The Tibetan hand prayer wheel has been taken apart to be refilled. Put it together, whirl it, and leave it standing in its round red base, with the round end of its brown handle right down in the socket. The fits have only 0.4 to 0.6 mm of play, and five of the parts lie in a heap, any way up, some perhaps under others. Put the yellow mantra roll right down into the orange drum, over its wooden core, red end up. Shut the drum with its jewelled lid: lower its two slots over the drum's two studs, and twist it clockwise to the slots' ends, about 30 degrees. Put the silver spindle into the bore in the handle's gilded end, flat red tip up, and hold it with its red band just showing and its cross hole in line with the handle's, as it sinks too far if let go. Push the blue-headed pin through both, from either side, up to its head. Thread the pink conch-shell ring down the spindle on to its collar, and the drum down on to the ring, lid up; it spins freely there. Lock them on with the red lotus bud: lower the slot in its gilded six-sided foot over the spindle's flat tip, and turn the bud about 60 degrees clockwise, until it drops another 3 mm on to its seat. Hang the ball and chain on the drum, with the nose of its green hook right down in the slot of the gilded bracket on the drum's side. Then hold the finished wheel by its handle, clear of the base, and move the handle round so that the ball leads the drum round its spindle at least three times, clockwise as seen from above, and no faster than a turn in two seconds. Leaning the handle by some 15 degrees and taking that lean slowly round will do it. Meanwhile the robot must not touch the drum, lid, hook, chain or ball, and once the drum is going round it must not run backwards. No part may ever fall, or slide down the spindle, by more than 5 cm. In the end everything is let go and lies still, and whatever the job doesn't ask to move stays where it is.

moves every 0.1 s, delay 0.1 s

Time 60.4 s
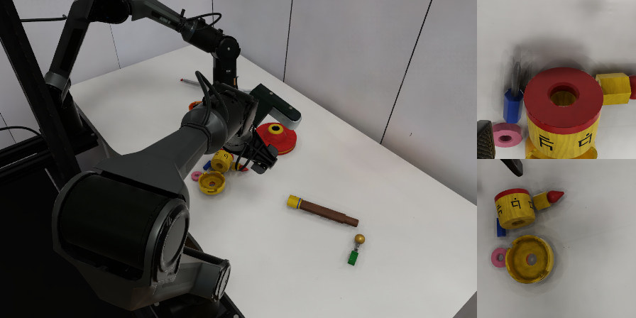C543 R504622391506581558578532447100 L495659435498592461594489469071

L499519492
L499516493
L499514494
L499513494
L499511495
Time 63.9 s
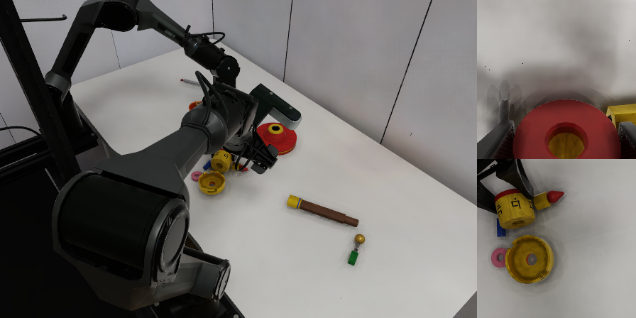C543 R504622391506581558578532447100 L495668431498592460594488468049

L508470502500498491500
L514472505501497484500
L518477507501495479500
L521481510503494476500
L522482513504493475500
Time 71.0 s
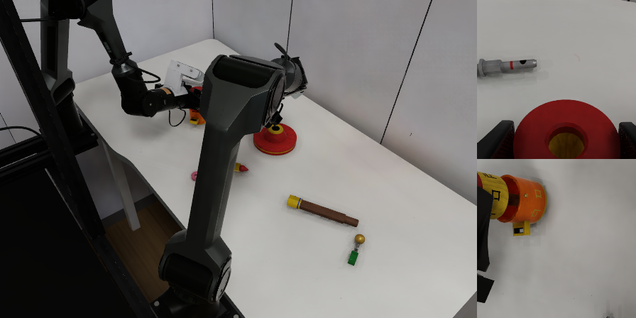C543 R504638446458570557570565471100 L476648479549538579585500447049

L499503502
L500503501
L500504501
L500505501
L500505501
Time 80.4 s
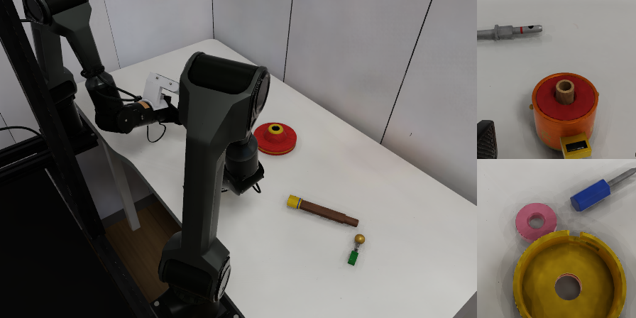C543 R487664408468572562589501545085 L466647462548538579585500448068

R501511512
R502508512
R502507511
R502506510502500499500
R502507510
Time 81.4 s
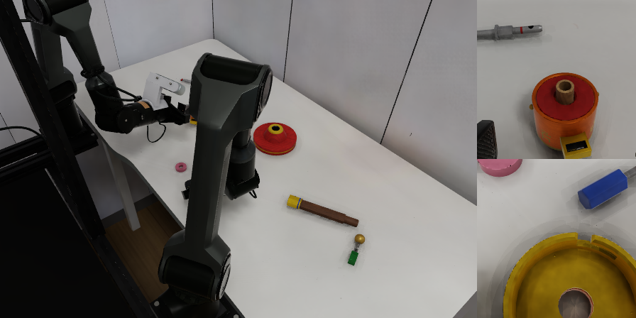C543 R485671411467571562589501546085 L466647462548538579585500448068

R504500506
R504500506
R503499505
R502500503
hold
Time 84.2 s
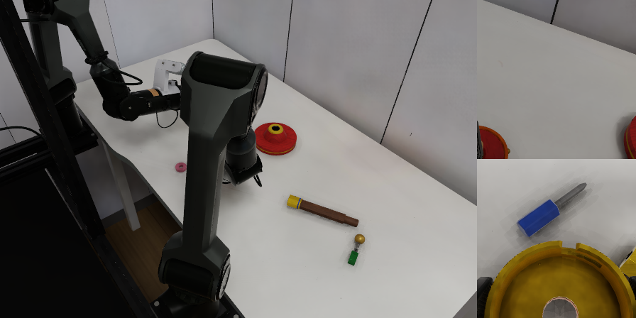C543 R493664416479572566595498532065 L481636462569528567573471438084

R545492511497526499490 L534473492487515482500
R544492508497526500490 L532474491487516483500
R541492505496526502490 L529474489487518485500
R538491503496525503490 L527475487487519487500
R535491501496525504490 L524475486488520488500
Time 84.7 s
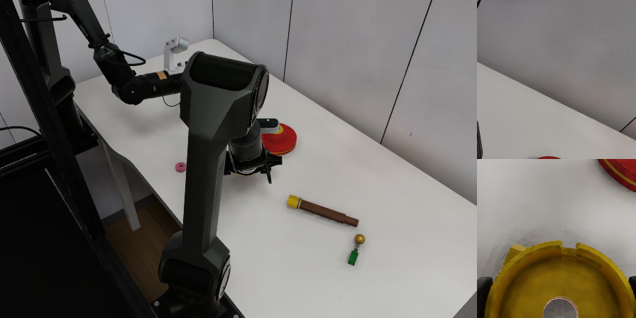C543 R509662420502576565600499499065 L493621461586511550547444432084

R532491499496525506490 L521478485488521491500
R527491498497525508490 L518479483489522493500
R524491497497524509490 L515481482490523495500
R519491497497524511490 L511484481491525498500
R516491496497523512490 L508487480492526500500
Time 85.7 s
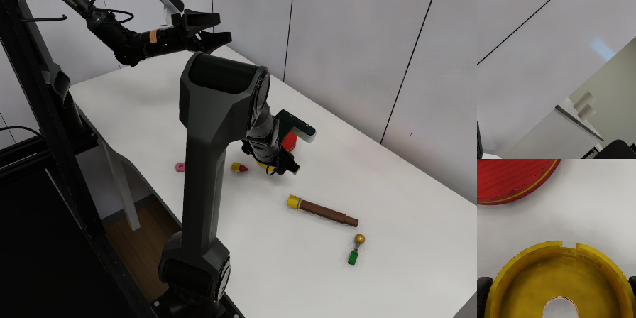C543 R523659420516585550577521440065 L496587449596475489474426438084

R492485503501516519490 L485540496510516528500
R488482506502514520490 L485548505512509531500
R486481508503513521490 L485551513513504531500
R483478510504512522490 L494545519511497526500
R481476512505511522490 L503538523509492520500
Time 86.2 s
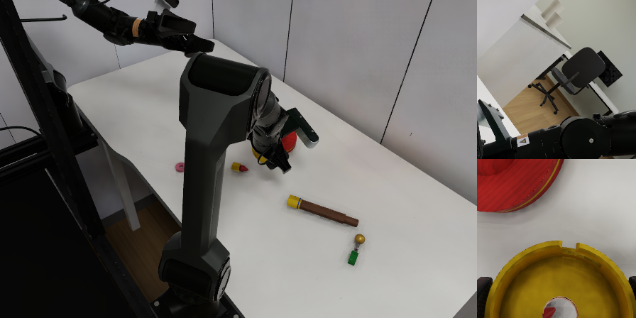C543 R519654422504587549553540425065 L485590441590493457466426442084

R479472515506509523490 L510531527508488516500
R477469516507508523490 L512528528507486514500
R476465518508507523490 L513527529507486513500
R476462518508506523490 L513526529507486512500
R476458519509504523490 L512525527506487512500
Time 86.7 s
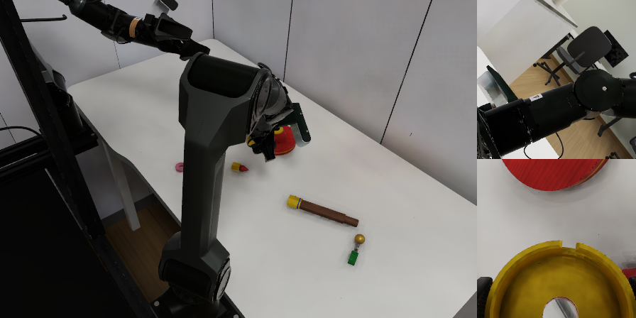C543 R512645429487581557527558423065 L484593441589498455469425441084

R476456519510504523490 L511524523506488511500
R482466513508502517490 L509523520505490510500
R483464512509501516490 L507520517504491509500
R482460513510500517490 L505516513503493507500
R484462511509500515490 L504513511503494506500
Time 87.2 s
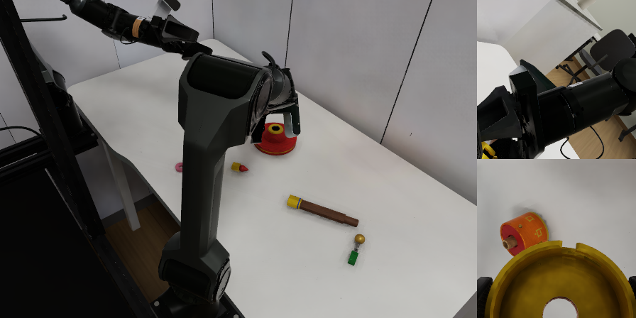C543 R505634436472570566506570429065 L486596445592505461477426437084

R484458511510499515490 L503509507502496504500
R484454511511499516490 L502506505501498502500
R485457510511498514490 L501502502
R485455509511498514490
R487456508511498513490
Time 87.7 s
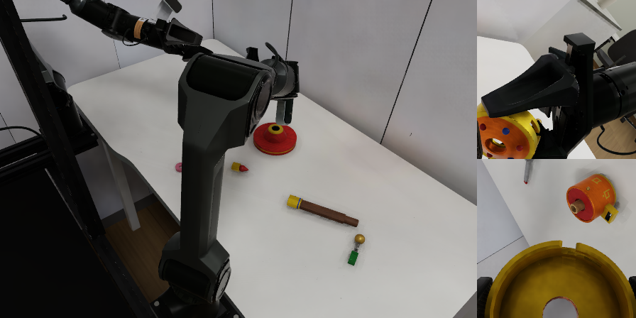C543 R501621442462555574490577438065 L486599447593510465483426435084

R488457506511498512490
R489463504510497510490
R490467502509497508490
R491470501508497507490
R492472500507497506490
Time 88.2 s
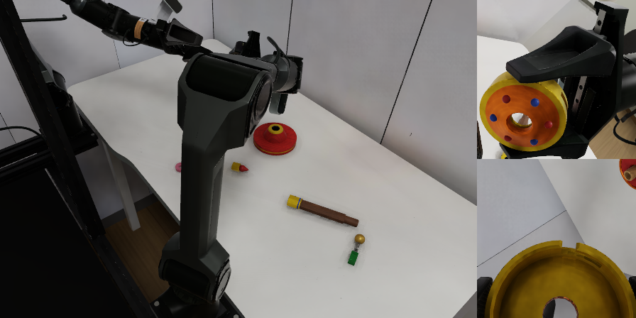C543 R498611445456542579479581445065 L487599447593510464483426435084

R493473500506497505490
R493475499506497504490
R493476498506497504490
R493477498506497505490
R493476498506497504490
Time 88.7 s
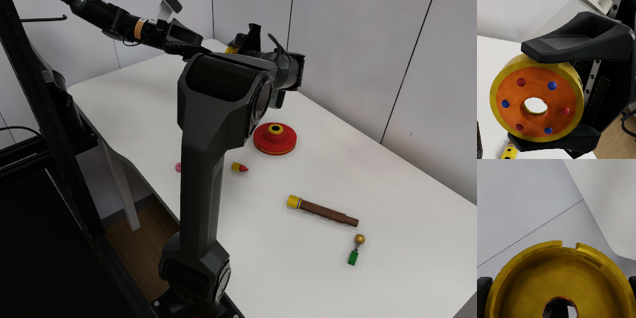C543 R497606446454537581475582449065 L487599447593510464483426435084

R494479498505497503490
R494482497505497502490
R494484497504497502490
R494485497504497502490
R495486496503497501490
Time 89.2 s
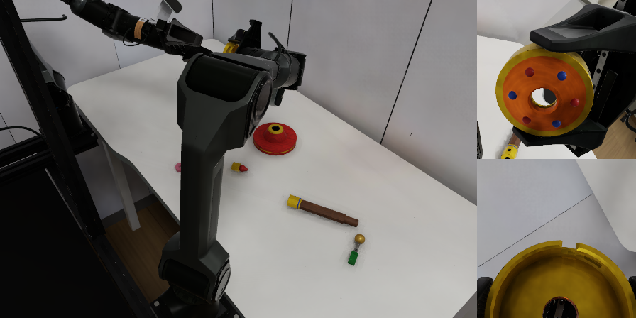C543 R497604447453534582474583450065 L487599447593510464483426435084

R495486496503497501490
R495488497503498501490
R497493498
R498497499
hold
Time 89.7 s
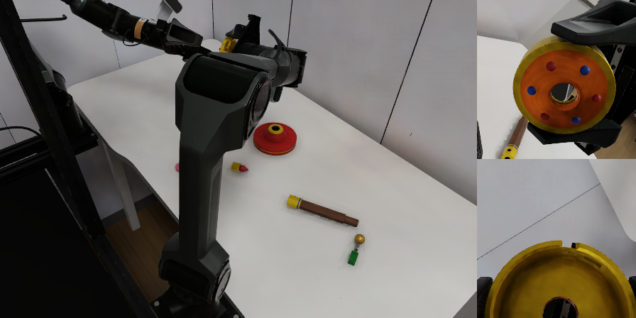C543 R496600446451531582474584452065 L487599447593510464483426435084

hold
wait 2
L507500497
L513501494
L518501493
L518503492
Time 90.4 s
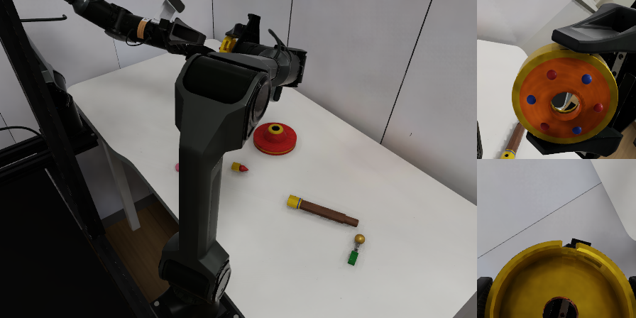C543 R496600446451531582474584453065 L489598447593508465482426435084

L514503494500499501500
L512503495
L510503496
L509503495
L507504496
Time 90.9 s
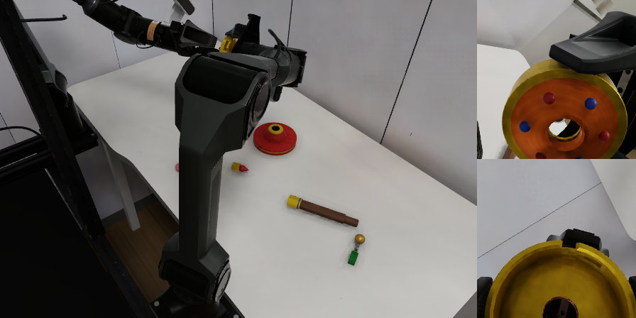C543 R496600446451531582474584453065 L495599445593508465482426435084

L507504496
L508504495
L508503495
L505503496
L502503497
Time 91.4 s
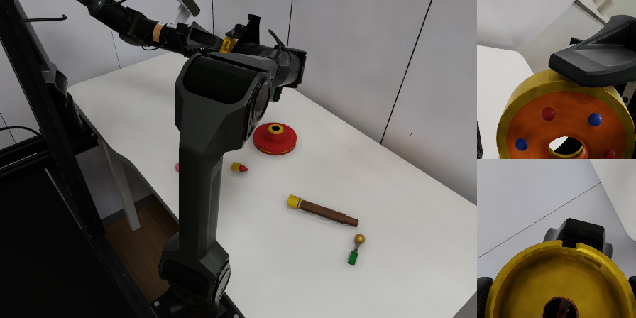C543 R496600446451531582474584453065 L498599444593508465482426435084

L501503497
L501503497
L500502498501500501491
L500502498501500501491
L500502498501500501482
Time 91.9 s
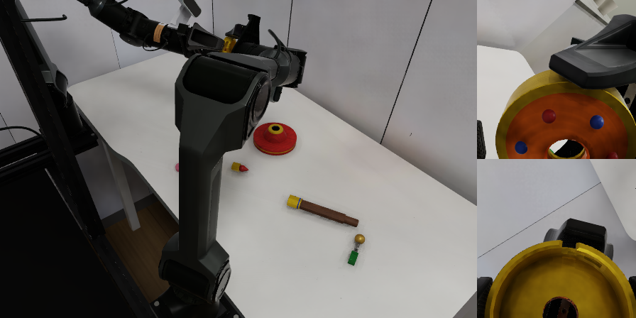C543 R496600446451531582474584453065 L498600444593509465483426435078

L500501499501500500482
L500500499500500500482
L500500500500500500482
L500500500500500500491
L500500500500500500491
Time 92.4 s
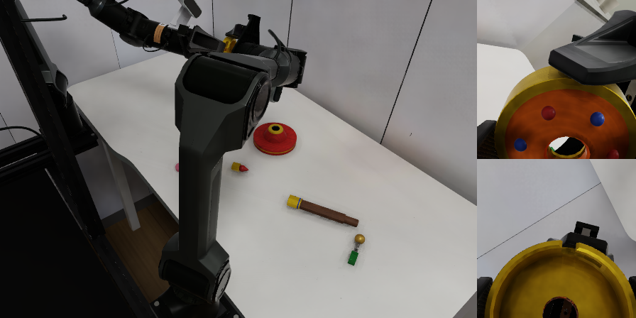C543 R496600446451531582474584453065 L498600443593509465483426435065

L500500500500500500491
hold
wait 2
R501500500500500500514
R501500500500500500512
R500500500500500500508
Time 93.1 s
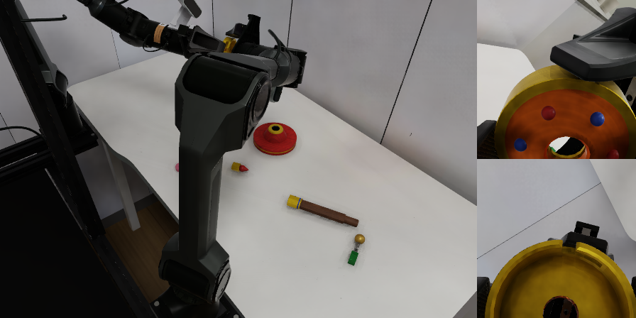C543 R496600446451531582474584453072 L498600443593509466483426435065

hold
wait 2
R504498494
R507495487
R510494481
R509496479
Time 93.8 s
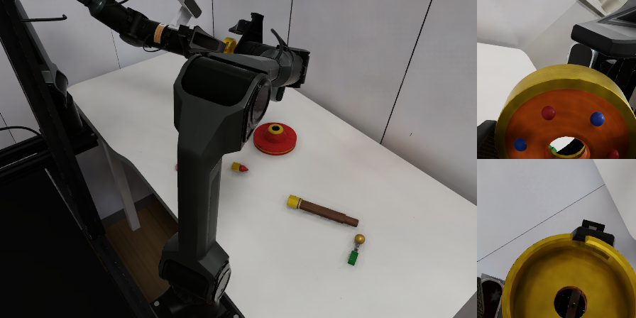C543 R498598444452530583473584454076 L498600443593510466484426435065

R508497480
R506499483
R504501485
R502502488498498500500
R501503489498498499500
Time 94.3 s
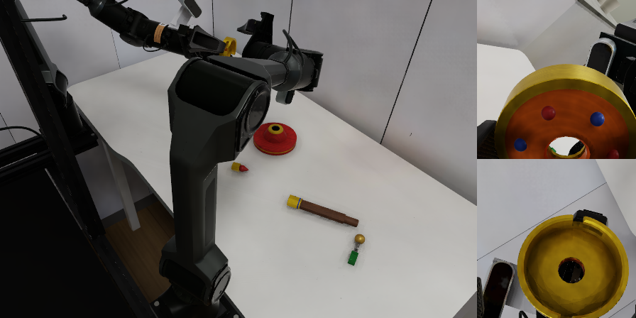C543 R502595438452529583472585455076 L498600443593509466483426435065

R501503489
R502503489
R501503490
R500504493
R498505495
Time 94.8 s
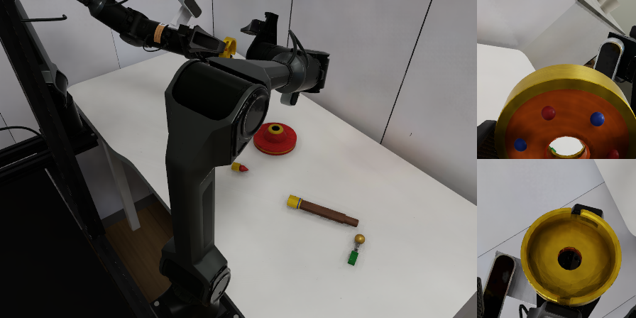C543 R504594435452529583473585455076 L498600443593509466483426435065

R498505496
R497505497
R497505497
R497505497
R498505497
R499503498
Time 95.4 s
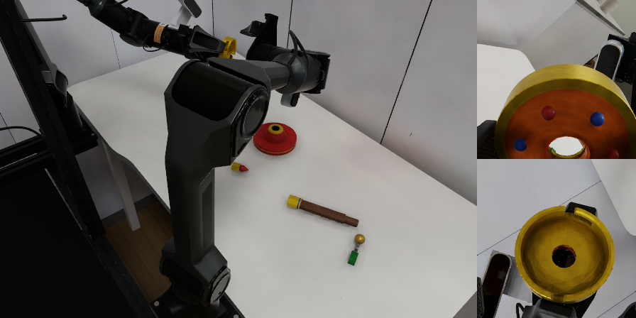C543 R503595434452530582473584453076 L498600443593509466483426435065

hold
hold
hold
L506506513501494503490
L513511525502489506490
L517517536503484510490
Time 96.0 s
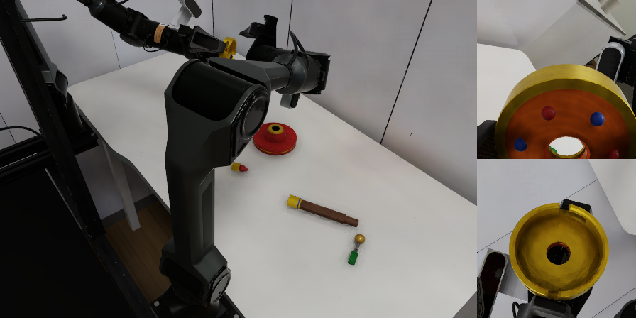C543 R503595434451531582474584453076 L499601444594511467485426434065

L519519543503482511490
L514514536503485509490
R502513507498501496500 L512515536502485509490
R504527514496503492500 L510516538502484510490
R506531517495504491500 L509514535502486509490
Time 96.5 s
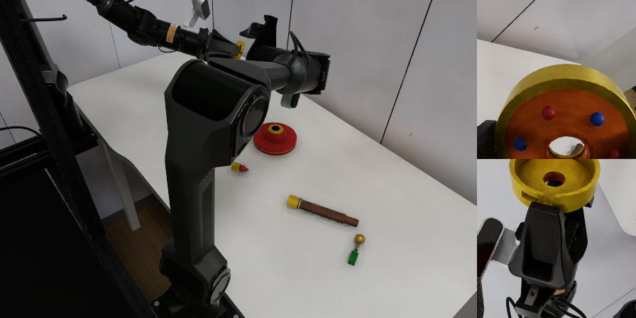C543 R503596434452532582475584452076 L504608456596524486508428431065

R508538519494505489500 L506515534502486510490
R508542520493505487500 L504515533501486510490
R509546521493505485500 L503516534501486511490
R507534515495504489500 L502510525501490508490
R508535514495503488500 L500511525501490508490
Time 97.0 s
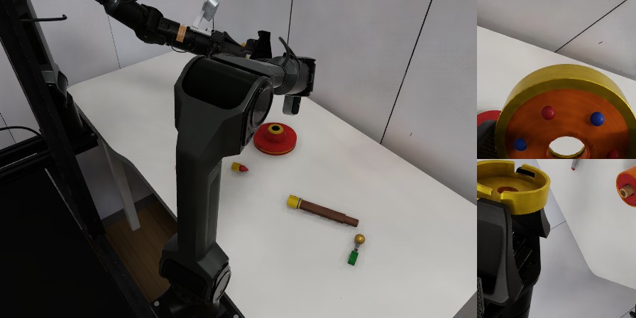C543 R505610440461545581485583447076 L506616467592538502529432433065

R508538514494503486500 L498513527500489510490
R508542515493503484500 L498515529500488511490
R509545515493503482500 L495519531499486513490
R510546515493503480500 L493521531498485514490
R509539513495502482500 L492518526498487512490
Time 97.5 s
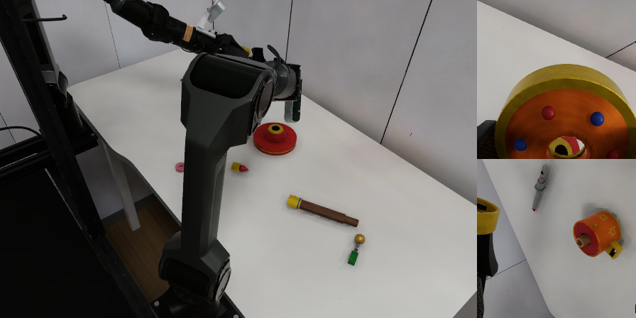C543 R507625445472557577499580440076 L505622476585551514548438438065

R509539512494502480500 L489520525498487514490
R509542512494501478500 L487522525497487516490
R508533509495501482500 L489516520498489513490
R508533509495500481500 L486518519497489514490
R508534509495499478500 L483521518495488516490
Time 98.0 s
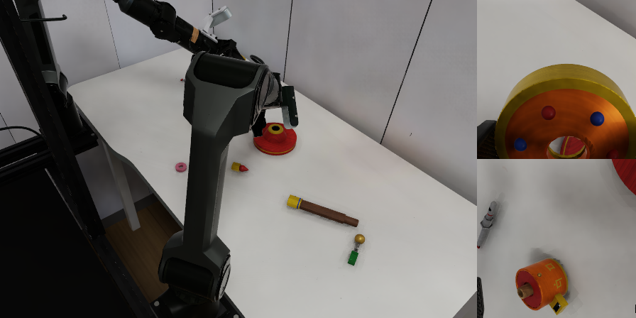C543 R508640448487568572517573434076 L501631483571567524567448448065

R502535510495497475500 L478524516493487519490
R497532510496495473500 L474526513492487521490
R486523511498493474500 L472525508491488522490
R478517510499491474500 L472524504490489522490
R472513509500489475500 L471521498489490522490
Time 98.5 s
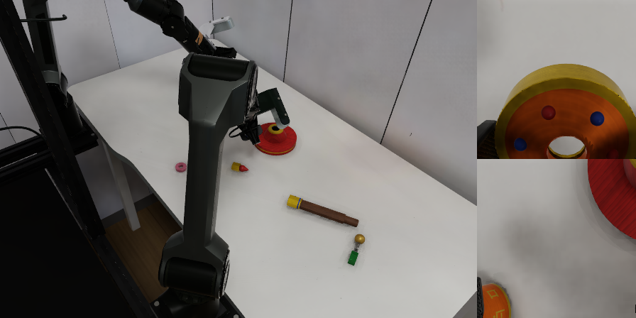C543 R505652452503573568542561433076 L493641487547584526586463464065

R469511508501488475500 L470519495488491521490
R468508507502488475500 L469516490487493521490
R467505506503489475500 L469514487486493521490
R466502505504488475500 L470510484485495520490
R465500505505488475500 L472508482485495520490
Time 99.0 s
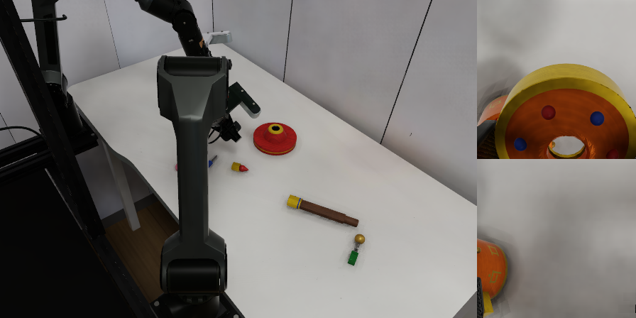C543 R491655454513569571570545444076 L483649483519597514596484478065

R465498504507488476500 L476507484488497516490
R463496503508488476500 L481507487490497513490
R462494501509488477500 L487509493494498508490
R460491500509488477500 L492510497496498505490
R474493500507492484500 L494507500498499503490
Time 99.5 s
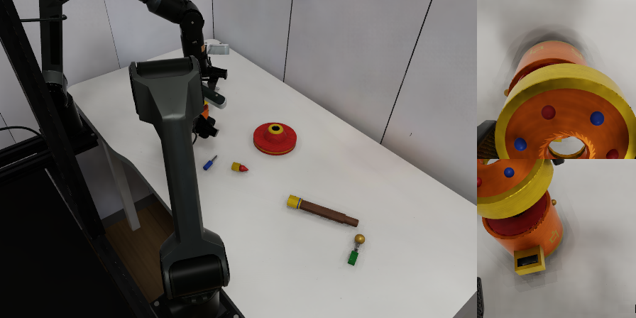C543 R474654455517559579589525462076 L477652477503600501598497482065

R477493499507493485500 L494504501499499503490
R479493499507494487500 L495502501
R479493498507494487500 L495501501
R481494498506495489500 L495500501
R485495499506496490500 L495500502
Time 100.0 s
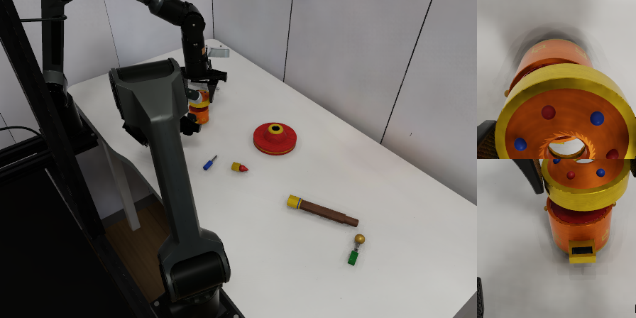C543 R463651454517550585596512474076 L476654477502600500598498482065

R488495499505496491500 L495500501
R489495499505497492500 L496500501
R491496499505497493500 L497500500
R491496499505498494500 L497500500
R492497499504498494500 L498500500
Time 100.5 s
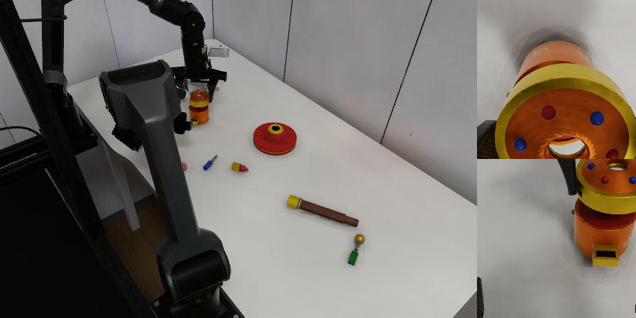C543 R458650453516545588598506479076 L476654477501600500598499482065

R492496499504498494500
R493496499504498495500
R496497500503499496500
R499499500503499496500
R500499500503500497500
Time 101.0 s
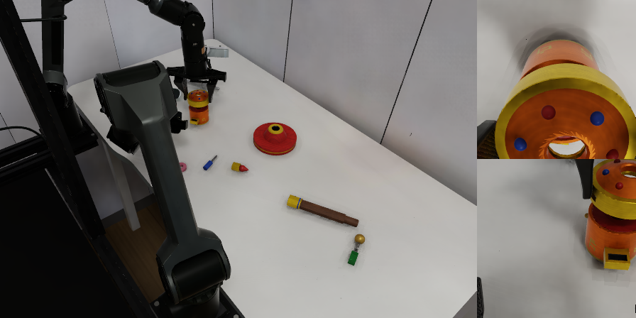C543 R455649453515543589598503482076 L475654477501600500598499482065

R500499500503500497500
R500499501502500498500
R500499501502500498500
hold
hold
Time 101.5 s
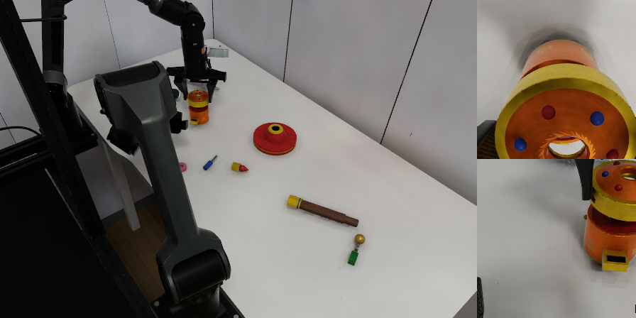C543 R456649453515541590598501482076 L475654477501600500598499482065

hold
hold
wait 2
L499503499
L498506499
L499506499
